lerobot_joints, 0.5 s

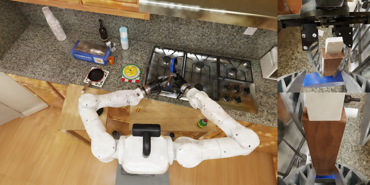R joints -149 8 135 -117 -11 3 2, 553 -196 152, 83 47 -30, 18 28 94, 22. L joints 5 -55 24 -99 -5 1 31, 516 -153 159, 51 -86 7, -16 -18 -97, 49. Camera -111 20 1102, 47 3 -88, 3 -100 -1
{"right_j1.pos": -148.7, "right_j2.pos": 8.1, "right_j3.pos": 134.6, "right_j4.pos": -117.1, "right_j5.pos": -10.9, "right_j6.pos": 3.5, "right_j7.pos": 1.7, "right_grip.pos": 25, "left_j1.pos": 5.1, "left_j2.pos": -55.3, "left_j3.pos": 24.0, "left_j4.pos": -98.6, "left_j5.pos": -5.4, "left_j6.pos": 0.7, "left_j7.pos": 31.4, "left_grip.pos": 56}

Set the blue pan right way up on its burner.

{"right_j1.pos": -145.8, "right_j2.pos": 9.4, "right_j3.pos": 134.3, "right_j4.pos": -116.8, "right_j5.pos": -21.1, "right_j6.pos": -0.7, "right_j7.pos": 9.8, "right_grip.pos": 0, "left_j1.pos": -0.9, "left_j2.pos": -42.1, "left_j3.pos": 27.2, "left_j4.pos": -111.1, "left_j5.pos": -8.4, "left_j6.pos": -2.5, "left_j7.pos": 21.7, "left_grip.pos": 52}
